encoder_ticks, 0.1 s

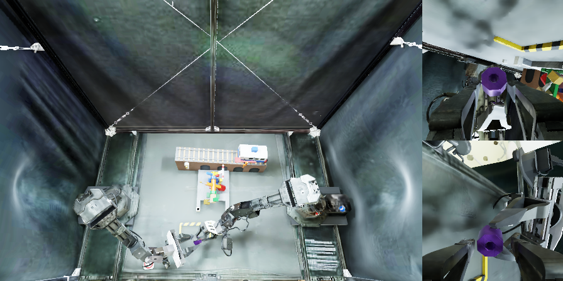R joints 8 22 25 -52 -29 -36, -164 62 83, -50 73 -46, 1 54 84, 43. L joints -48 14 39 90 51 24, -171 74 84, 24 -83 -50, 86 42 -29, 30. Camera -228 7 1228, 44 0 -90, 0 -100 0
2142,2303,2330,1453,1718,1644,43,1506,2205,2487,3073,2626,2322,30

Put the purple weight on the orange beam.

2142,2305,2332,1455,1717,1642,44,1506,2205,2487,3073,2626,2322,17
